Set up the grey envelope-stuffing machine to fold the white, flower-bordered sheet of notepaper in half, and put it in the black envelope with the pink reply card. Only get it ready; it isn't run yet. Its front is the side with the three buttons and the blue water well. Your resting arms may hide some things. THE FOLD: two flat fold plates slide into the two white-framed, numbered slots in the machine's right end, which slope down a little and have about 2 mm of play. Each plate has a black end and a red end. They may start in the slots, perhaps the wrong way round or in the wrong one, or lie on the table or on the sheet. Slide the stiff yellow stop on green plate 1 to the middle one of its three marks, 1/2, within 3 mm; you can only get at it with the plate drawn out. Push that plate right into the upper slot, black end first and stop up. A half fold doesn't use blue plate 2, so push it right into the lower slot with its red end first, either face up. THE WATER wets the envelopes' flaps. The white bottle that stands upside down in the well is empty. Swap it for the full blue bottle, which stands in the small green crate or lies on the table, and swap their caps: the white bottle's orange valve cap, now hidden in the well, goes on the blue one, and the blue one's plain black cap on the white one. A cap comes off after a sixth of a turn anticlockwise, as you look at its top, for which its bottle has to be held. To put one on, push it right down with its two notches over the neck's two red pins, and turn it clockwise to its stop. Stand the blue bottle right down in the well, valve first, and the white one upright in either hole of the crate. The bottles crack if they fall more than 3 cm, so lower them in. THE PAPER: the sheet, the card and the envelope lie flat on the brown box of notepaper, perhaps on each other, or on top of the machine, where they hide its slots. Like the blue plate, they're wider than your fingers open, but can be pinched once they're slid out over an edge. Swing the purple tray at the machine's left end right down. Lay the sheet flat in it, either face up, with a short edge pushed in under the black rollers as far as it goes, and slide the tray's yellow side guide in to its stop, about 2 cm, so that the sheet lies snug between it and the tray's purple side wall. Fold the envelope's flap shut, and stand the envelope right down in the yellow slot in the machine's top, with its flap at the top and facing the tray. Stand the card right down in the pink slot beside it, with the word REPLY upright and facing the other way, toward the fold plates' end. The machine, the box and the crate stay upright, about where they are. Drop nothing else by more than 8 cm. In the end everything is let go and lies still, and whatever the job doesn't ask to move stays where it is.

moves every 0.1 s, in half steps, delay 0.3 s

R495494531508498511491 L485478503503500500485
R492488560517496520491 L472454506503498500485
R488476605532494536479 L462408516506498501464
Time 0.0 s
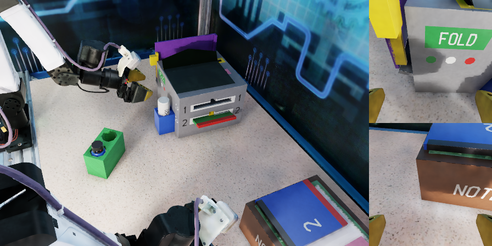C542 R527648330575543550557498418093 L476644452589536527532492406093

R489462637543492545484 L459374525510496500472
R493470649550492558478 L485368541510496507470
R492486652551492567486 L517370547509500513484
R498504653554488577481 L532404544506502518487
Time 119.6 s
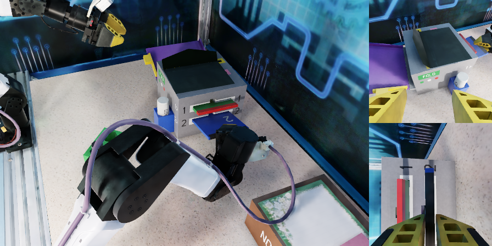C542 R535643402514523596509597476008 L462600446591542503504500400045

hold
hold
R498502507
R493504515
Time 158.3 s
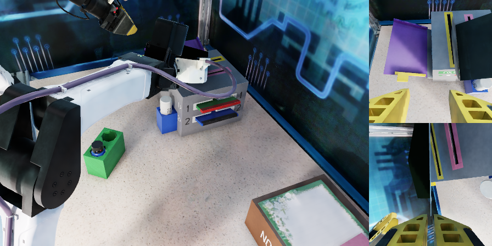C542 R490604417502547588507588453003 L468597456571564528536500407039

R469378396528458348498
R480398408526460342498
R493412416525464341498
R501416420525466338498
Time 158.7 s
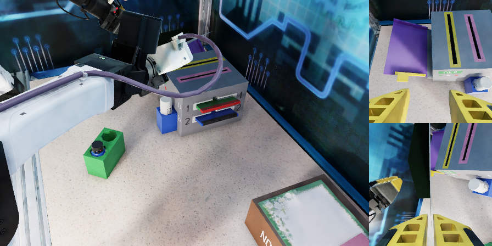C542 R481591399507540591560571464003 L468597456571564528536500407039

R515420422525468335498 L530498493484500485500
R523424426526472332498 L558500487466498470500
R528438433522474330498 L598504471439500451500
R528448437519474330498 L624508456416504435500
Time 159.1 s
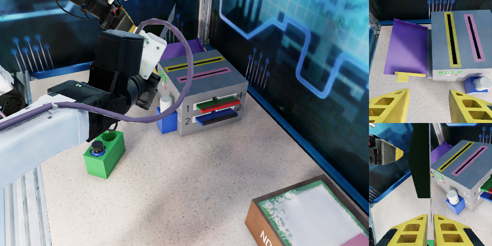C542 R480593388512535593596519480003 L468597456572564528537499407039

R536460444516474329498 L628510438396510432507
R540468446515474328498 L622500426388518431507
R551482455514476329498 L597486412382528437506
R558494465511476329498 L576480400379538443500
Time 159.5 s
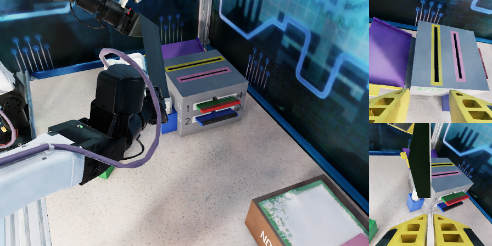C542 R488601378522528593588453493003 L483603452584554512536461415042

R559496479509478347498 L539480387380552454500
R551494488511480366498 L509486377381564466500
R520454493517482398498 L481486383399566477500
R495424496523482423498 L464484390415566485500
